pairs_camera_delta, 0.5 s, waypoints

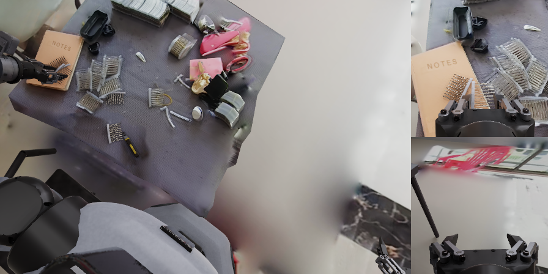R 497 273 827, 19 -60 78, 97 24 -4, 90. L -457 -201 1007, 27 -13 95, 83 53 -17, 40. Camera 970, 0 -28 -96

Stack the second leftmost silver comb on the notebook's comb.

L: position x=-28 y=-47 z=+21 rotation rx=+0.2 ry=+5.2 rz=+21.5 grip=-12
